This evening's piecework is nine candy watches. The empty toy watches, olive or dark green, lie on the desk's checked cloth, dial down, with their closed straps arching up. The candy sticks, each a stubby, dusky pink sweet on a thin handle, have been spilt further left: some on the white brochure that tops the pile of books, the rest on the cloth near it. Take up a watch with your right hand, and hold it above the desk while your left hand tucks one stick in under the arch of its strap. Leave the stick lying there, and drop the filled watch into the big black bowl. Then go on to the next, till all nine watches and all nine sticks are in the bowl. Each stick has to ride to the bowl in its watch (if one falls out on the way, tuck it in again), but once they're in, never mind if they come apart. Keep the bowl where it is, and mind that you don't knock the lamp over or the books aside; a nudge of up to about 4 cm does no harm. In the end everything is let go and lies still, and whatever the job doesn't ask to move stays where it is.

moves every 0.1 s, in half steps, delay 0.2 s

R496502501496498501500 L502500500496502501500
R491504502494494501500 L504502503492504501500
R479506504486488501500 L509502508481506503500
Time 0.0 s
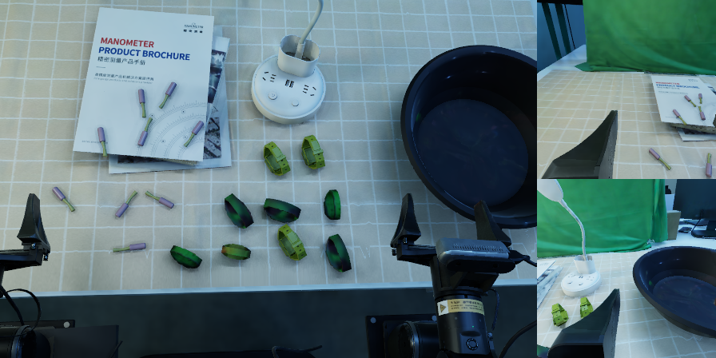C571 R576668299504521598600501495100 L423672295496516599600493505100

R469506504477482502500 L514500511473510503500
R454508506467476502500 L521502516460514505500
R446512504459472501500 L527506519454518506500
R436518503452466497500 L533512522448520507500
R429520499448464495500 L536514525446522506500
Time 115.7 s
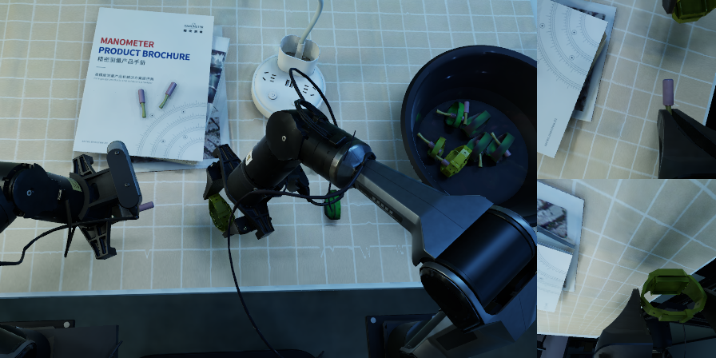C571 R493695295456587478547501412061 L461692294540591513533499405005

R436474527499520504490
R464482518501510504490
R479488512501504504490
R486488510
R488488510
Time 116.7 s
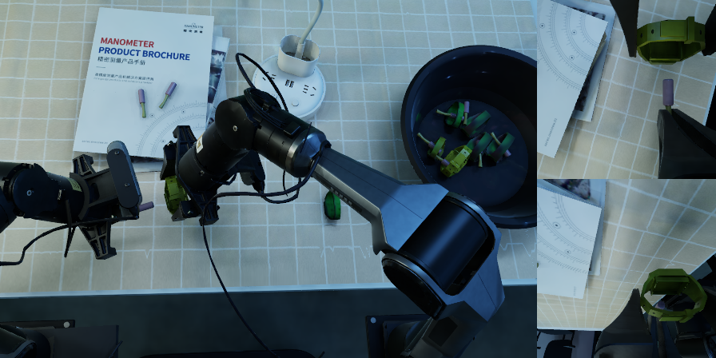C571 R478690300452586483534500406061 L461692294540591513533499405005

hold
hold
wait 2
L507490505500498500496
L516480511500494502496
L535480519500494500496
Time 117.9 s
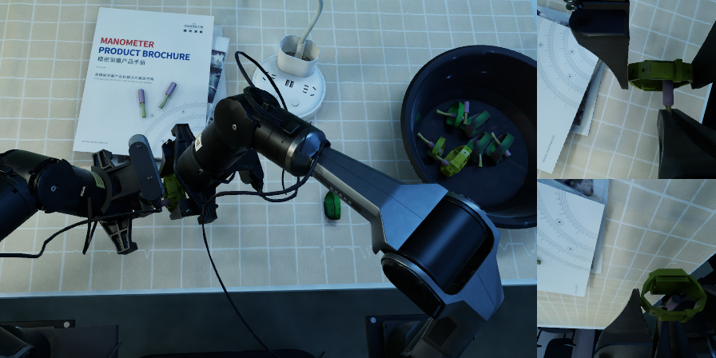C571 R477690300452586483534501406061 L470690295540591511533497406005

L520502522
L511500518
L503498517
L503498515
L503498515504498501515
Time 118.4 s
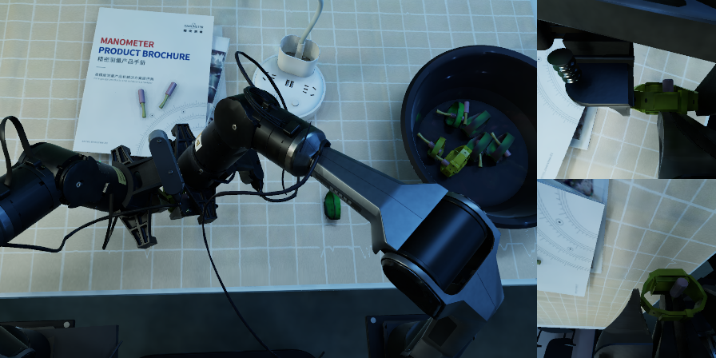C571 R477690300452586483534501406061 L474691297540591511534497406005

L503498515504498501515
L503498515504498501510
L502498511
L503500507
L501500504
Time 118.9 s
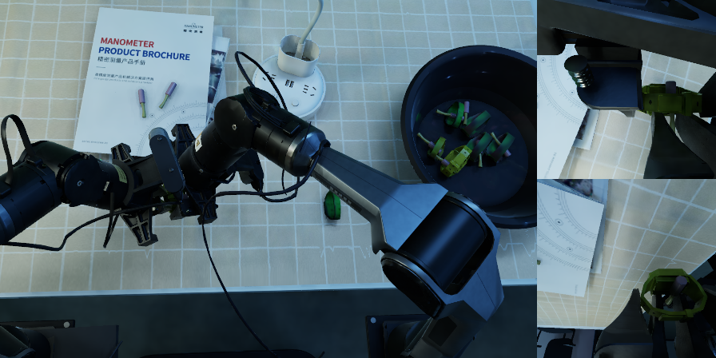C571 R477690300452586483534501406061 L474690298539591513535498406018

L482498497
L465494490
L437494488495490503500
L415496484491482506500
R516498501500502500490 L437504511484460511500
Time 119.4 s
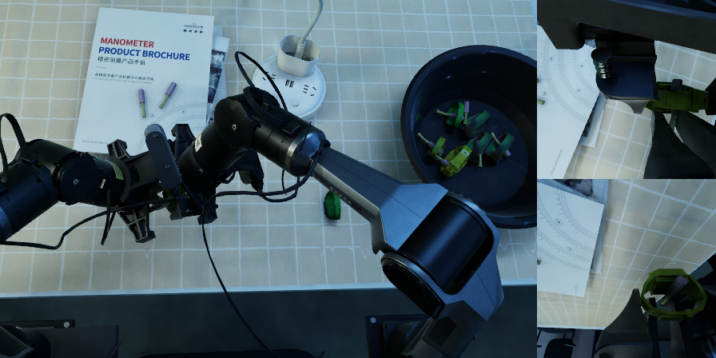C571 R477690300452586483534501406061 L472690300539591515536500407018

R532496504500504498490 L465512536481442517500
R568492508498508498490 L487516561485426518500
R599486514497512495490 L495516572489420518500
R627482517497518495490 L496518575495418515500
R641482516496520497490 L498516577500418512500
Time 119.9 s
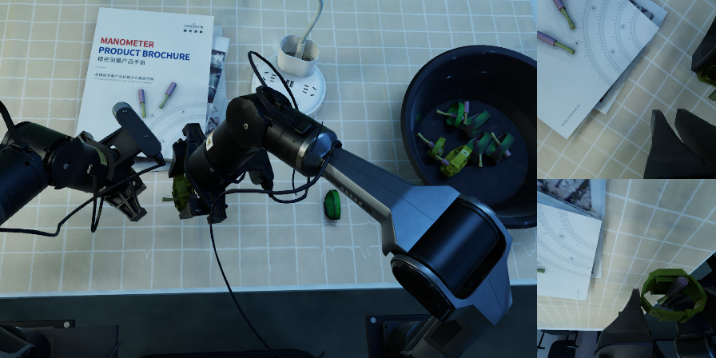C571 R485689302452586485529500404061 L463691307523596519570497429018

R650484513496524497490 L498516577507418507500
R650484511496528499490 L498514577511418504500
R648484511498532500490 L500512577516418501505
R647482509500534500490 L500510577519420497505
R645484508502538500490 L500508567519430495500
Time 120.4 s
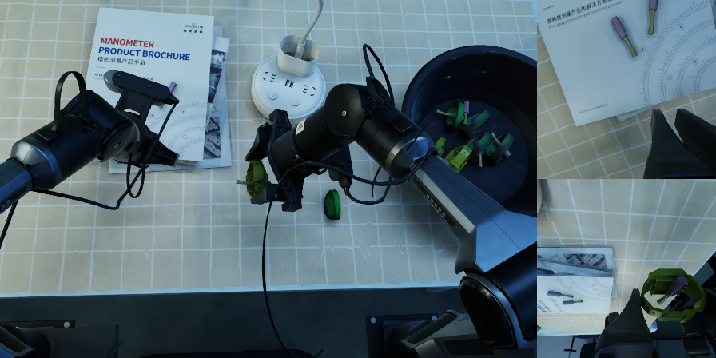C571 R515685307451587494509498400061 L465695322502596529598505479020

R645484508502540502490 L499508559520440493500
R645486508504544503490 L498504542515458495500
R643488508504548501490 L499502530513470496500
R643492508502554500490 L499498516506484499500
R643496508500558500490 L499498508504494499500
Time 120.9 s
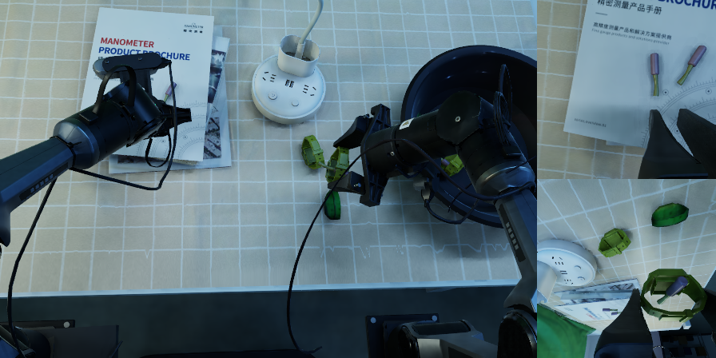C571 R545681312451586513477501403061 L466697334490592539598502519023

R643500506500558500490 L497498504
R641500506500558502490
R639504507498554502490 L496498499
R637506509498550502490 L494498499
R632522512495534503490 L494500499
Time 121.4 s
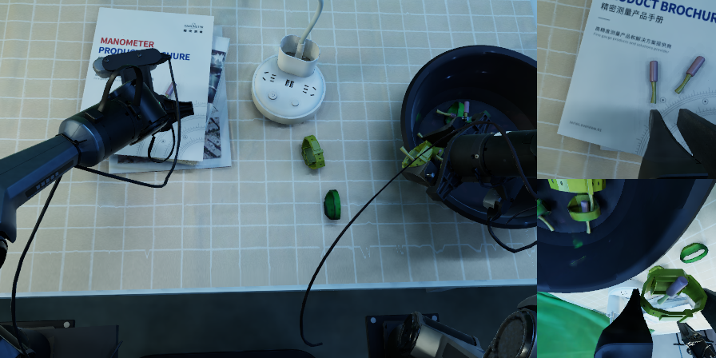C571 R573680316460586532441503419060 L467697335490591540598501522023

R628534511495520503490 L494500497
R616554509496498501490 L496500497
R606564507498486502490 L496500497
R588564506500478502490
R575558504502478500490
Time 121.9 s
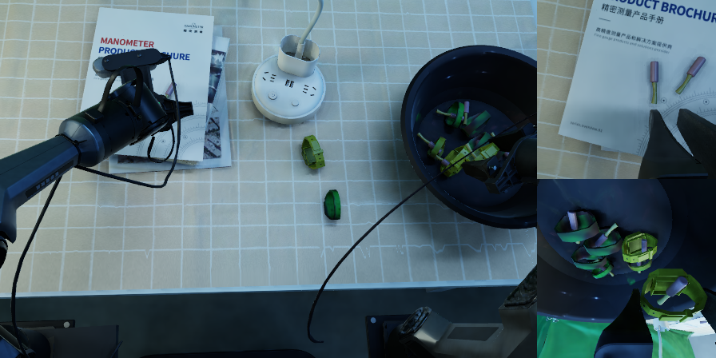C571 R600687319466586537427500432060 L466697335490591541598501521023

R551542499502482500490
R535528498502486500490
R517514495502492502490
R507506495
R501502494
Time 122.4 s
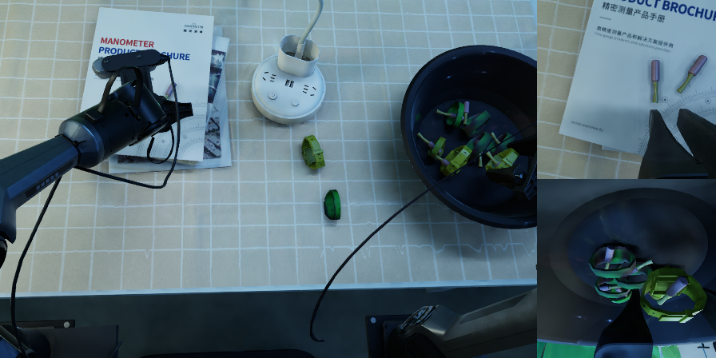C571 R613697321462586534435501424060 L466698335490591540598502521023

R497500493
R497500493
R497500493
R497500495
R499500496
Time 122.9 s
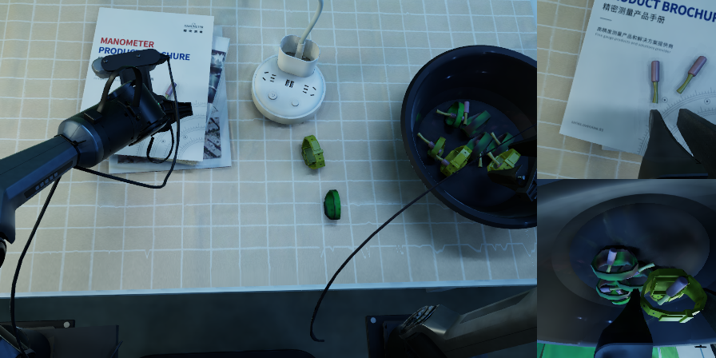C571 R614697321461586534436502424060 L466697335490591541598501521023

hold
hold
hold
hold
R498502500500500500519 L496508509
R498502500500500500519 L494516519
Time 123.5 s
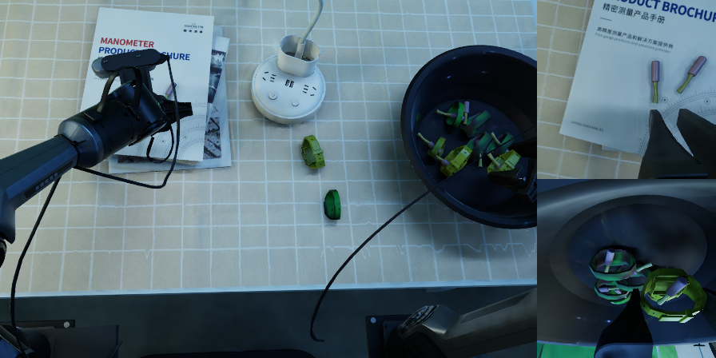C571 R614697320461585534436501423060 L466697335490591541598501521023

R500502500500500500513 L493530529
L493544537500504502500
R496484499501500496500 L500542531
R492464501501500492500 L506534521
R447448502506488491500 L508520514
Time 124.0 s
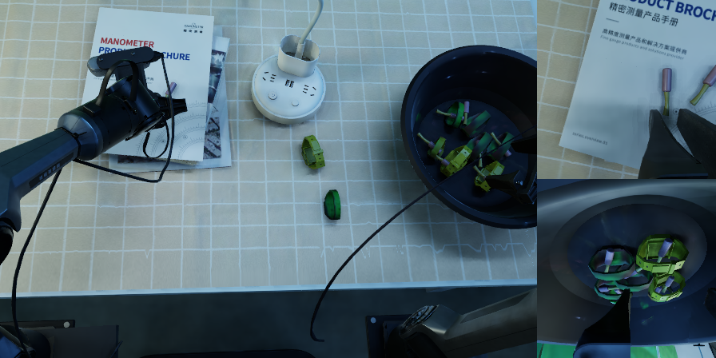C571 R614697320461585534436501423078 L463703339488591539597502523023

R404440505506476489500 L508512510
R363442503510460488500 L505508507
R347444504510452488500 L505508505
R341452503512444488500 L505508505498502500478
R339456503514440490500 L505508505498502500478
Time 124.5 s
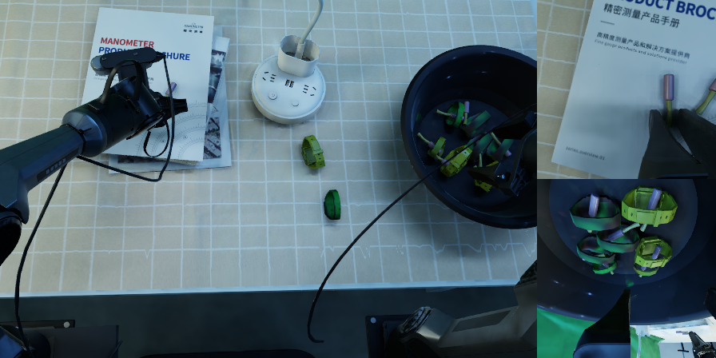C571 R595686322461586533451510414078 L464704340489591541598502521023

R337478501509436494500 L505506505500500498491
R335496500503434496500 L506504503
R337526501494434499500 L504488501498500500500
R345546502486436501500 L502470498498502500500
R355564506484440501500 L501458474491522504496
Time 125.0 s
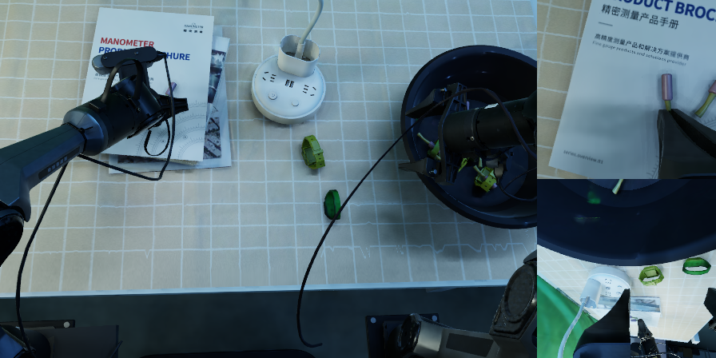C571 R560683322451586516494515401078 L464704341490591541598502521005

R360572509484442499500 L497450449484540507496
R377568508488450498500 L495454428480558507496
R390560510492458497500 L494470413479568506496
R421542512496470497500 L493484405479574504496
R445528512500480498500 L493488403481576503496
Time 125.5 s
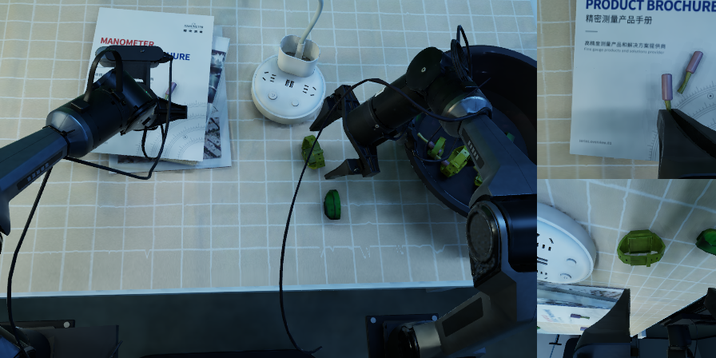C571 R534696321449585485531502405078 L465697334497593536600504497005

R472512511502490498500 L496486402486578497496
R488504508504494499500 L496486402489578494496
R497500508 L498488402494580491496
R497498508 L498488402498580489496
R497498508 L500488400503578486496
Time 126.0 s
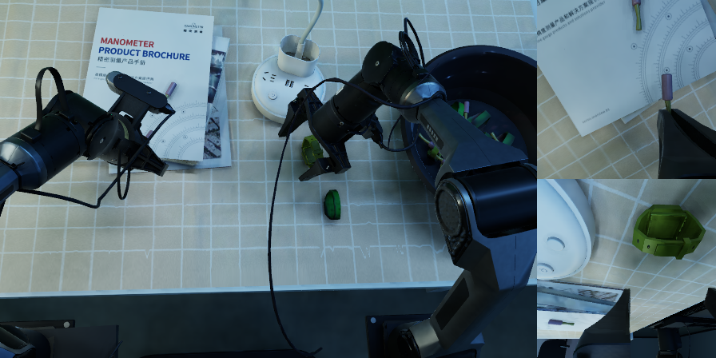C571 R526701321452585478541499409078 L462695315516596522581500441005

R497498508 L500486402507576483496
R499500506 L500488411509564483496
L502490423511556484496
L501492441508538487496
L500494455506528491496
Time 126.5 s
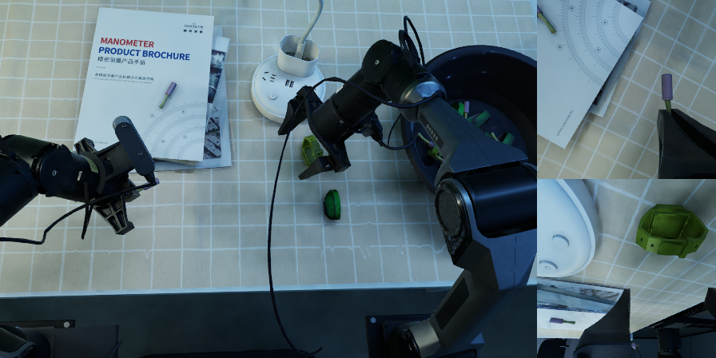C571 R526701322452585478541500409078 L461693299535593514543498410005

L501496470501516494496
L500496478498508498496
L501498484
L499498484
L499498486
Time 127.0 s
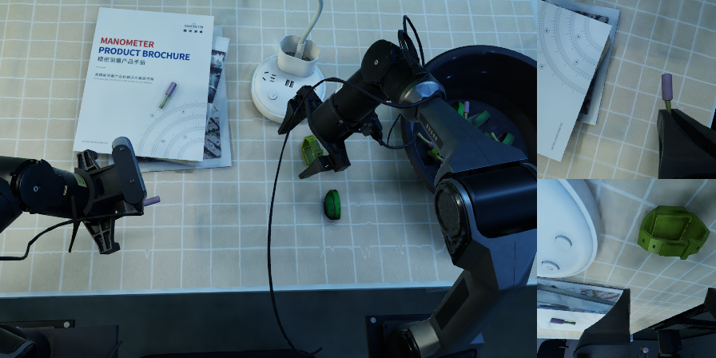C571 R526701322452585479541501409078 L462692296539591514532501405005

L499498486
L498500487
L499500492
hold
hold
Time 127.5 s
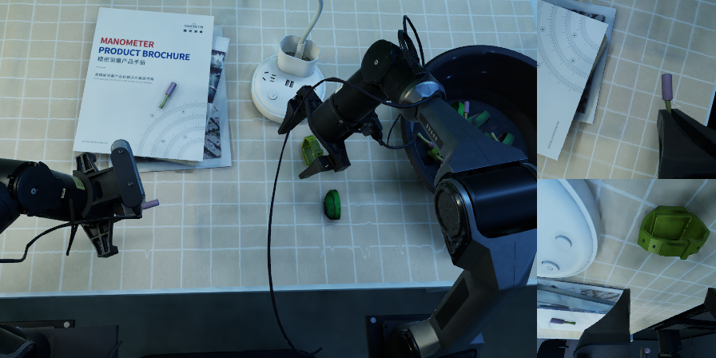C571 R526701322452585479541501409078 L461692294540591512531499405005

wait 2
R511516506500502500500
R520530512500504500500
R532544514
R542552516
R541546512
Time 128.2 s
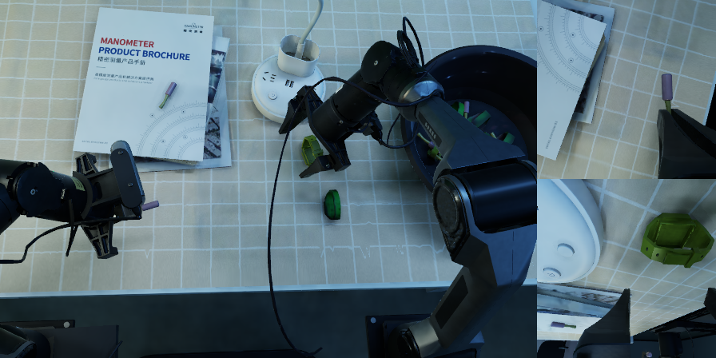C571 R527704324453586480541501409078 L462692294540591512531499405005

R535538508
R522522502
R511512498
R505504497498504502493
R503502496498504502493
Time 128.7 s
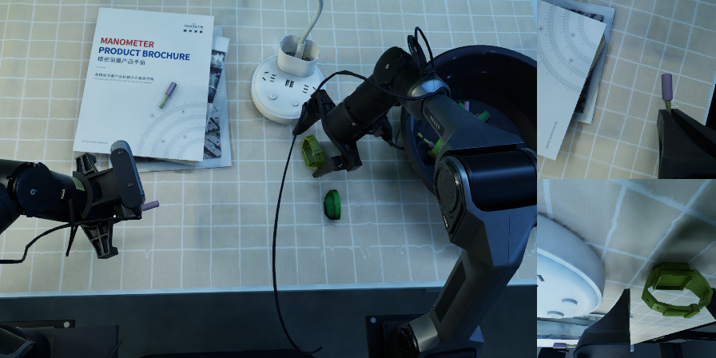C571 R533711327453586480541502409078 L462692294540591512531499405005

R503502494
R503502494
R501502496
hold
R500500500500500500480
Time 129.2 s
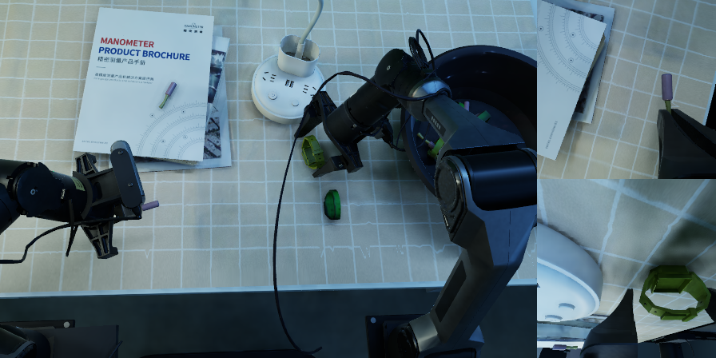C571 R534711326452586480540501408072 L462692294540591512531499405005

R500500500500500500480
R500500500500500500489
R500500500500500500491
R500500500500500500492
R500500500500500500492
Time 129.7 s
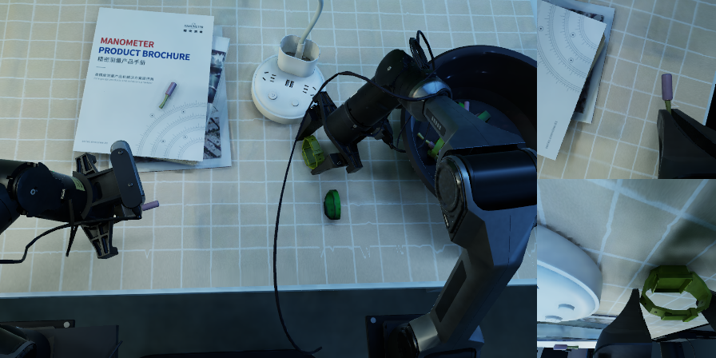C571 R534711326452585480540501408061 L462692294540591512531499405005

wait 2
R489486496
R477474490
R444452475
R414434460498500498490
R385436442499500496490
R366442431497500493490
R361450428499502496490
R360452432503504496490
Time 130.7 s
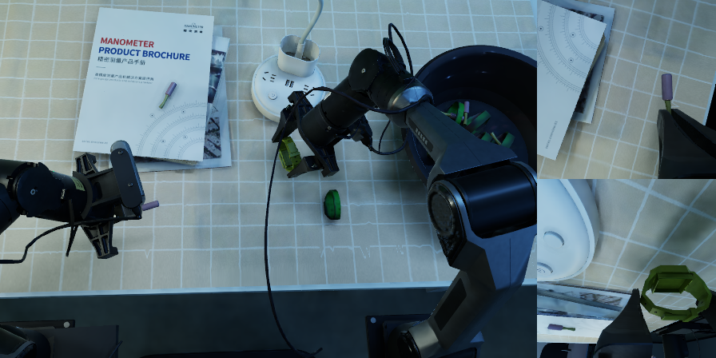C571 R516702318454586480540500408061 L462692294540591512531499405005

R361450440504508499490
R360448442506510503490
R377454449503510505490
R392458456503510507490
R422468471503508505490
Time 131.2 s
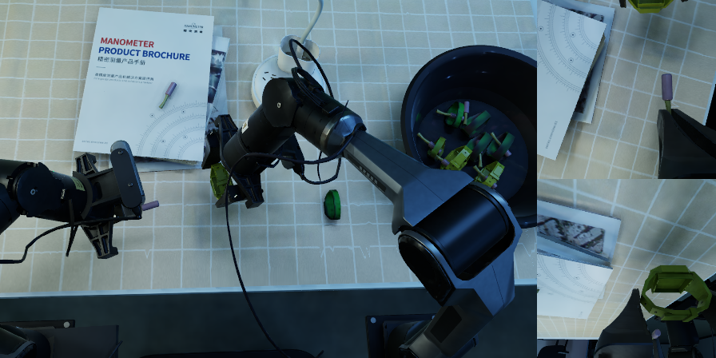C571 R491695305455587480537498407061 L462692294540591512531499405005

R444478482504506503490
R469488492
R484494499
R491496502
R493496503
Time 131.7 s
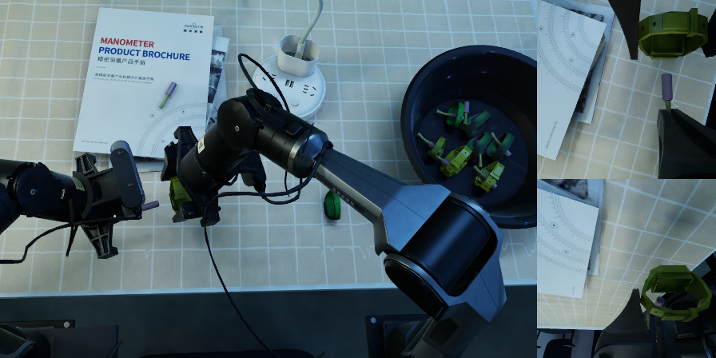C571 R478690299452586482534500406061 L462692294540591512531499405005

R493496503
R493496503
R495498503
R496498501
hold
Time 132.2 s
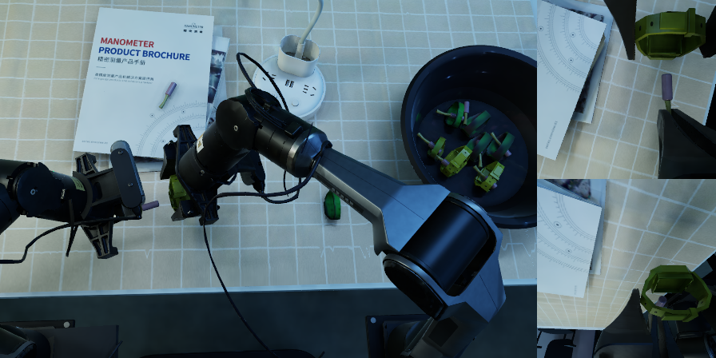C571 R478690300452586483533500406061 L462692294540591512531499405005

hold
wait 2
L507490505500498498496
L514478513
L533478518
L553484524
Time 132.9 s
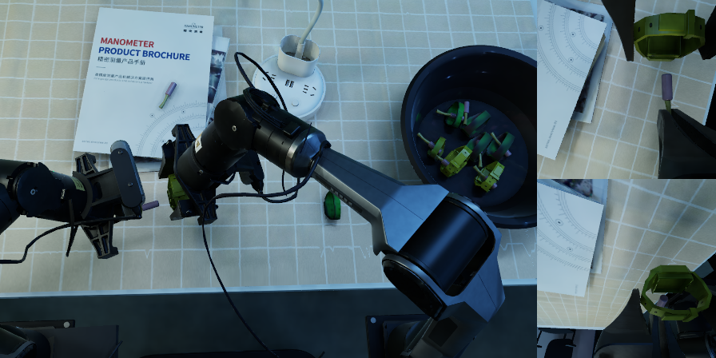C571 R477690300452586484533501406061 L462691294540591512532499405005

L558496525
L558504527
L548504527
L538504523
L523502518
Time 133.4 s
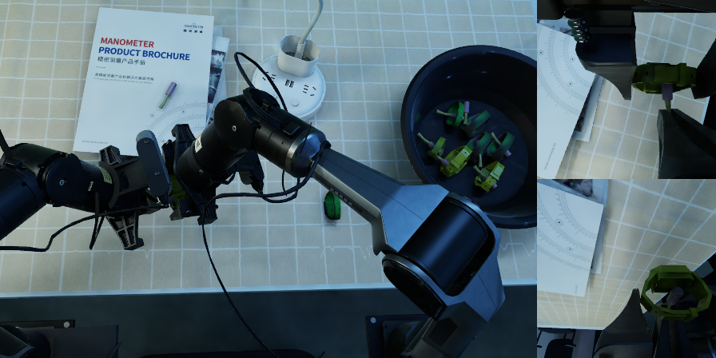C571 R477690300452586484533501406061 L471689296541591510532496405005

L514500515
L506500513
L504500513
L504498513506502499515
L504500513506502499515
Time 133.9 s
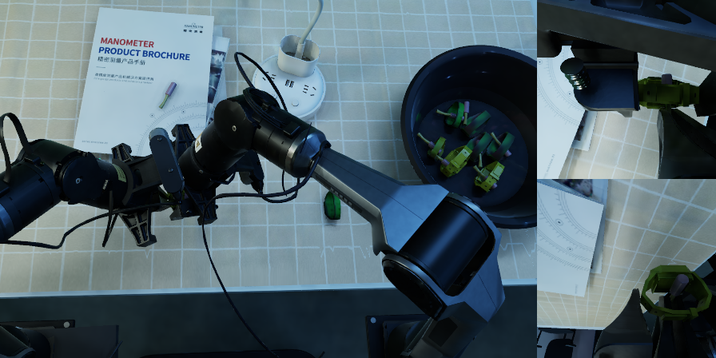C571 R477690300452586484533501406061 L474690297540591511533496406005

L504500513504502499510
L504500511
L504500511
L504500509
L487498502
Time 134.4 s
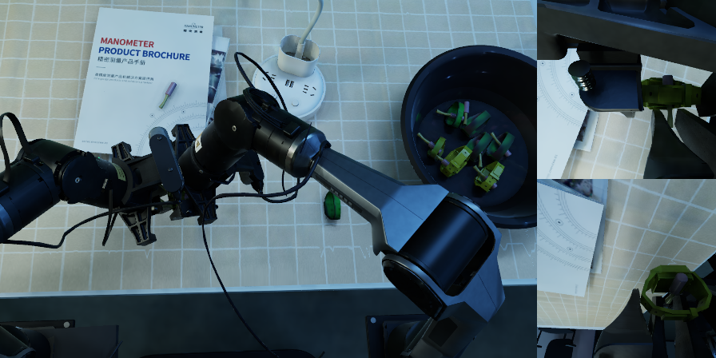C571 R477690300452586484533501406061 L474690298541591512533497405018

L472494495
L442492493500494502500
L418494491497488506500
R516498503498502500490 L443504532492466511500
R531496506498504500490 L478514575489448514500
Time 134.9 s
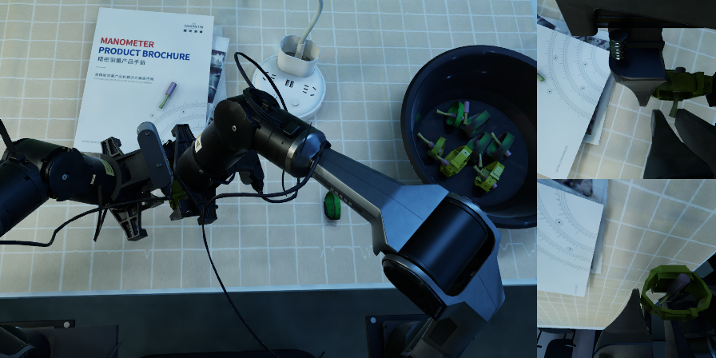C571 R477690300452586484533501406061 L467689300540590516537500407018

R567492512496510497490 L504518613492432511500
R598486520496516497490 L511520630498424510500
R626480525496522497490 L515518631504424503505
R640478524496526499490 L515518629506424499505
R646478523496530499490 L514514612509434498500
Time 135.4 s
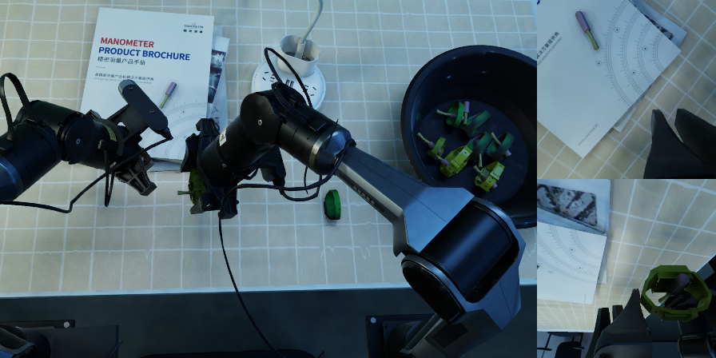C571 R488689303452587487527500404061 L466692317526594523569498427019

R644478522496532501490 L513510596511444496500
R642478522498534502490 L510506569509462496500
R643478520497536504490 L507502548507474495500
R641478520499540504490 L505498527505486497500
R641478518501542504490 L502496513504494499500
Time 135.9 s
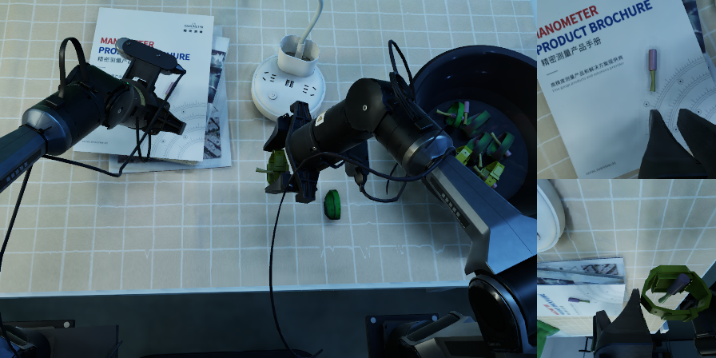C571 R517685311451587498503499400061 L469696336515592535592500461023

R639480517503546505490 L501496508
R639482519503546505490 L501496504
R639488519501548504490 L501496504
R639492519499548504490 L500496502
R637496519499548504490 L502496502
